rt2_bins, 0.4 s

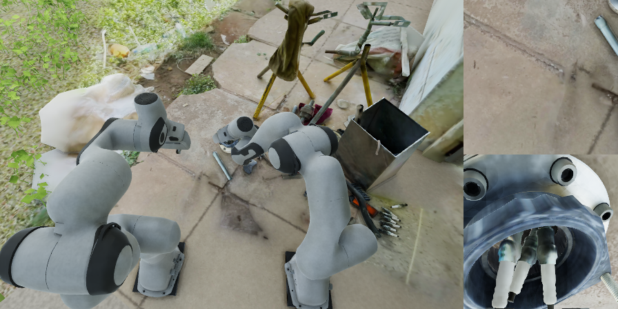R 616 77 92, 45 28 -85, -53 85 0, 25. L 333 299 324, 1 -1 -100, 2 -100 1, 78. Camera -196 8 1134, 55 3 -83, 8 -100 1

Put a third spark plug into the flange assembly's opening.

0 134 131 181 128 128 128 171 128 128 128 128 128 128 0
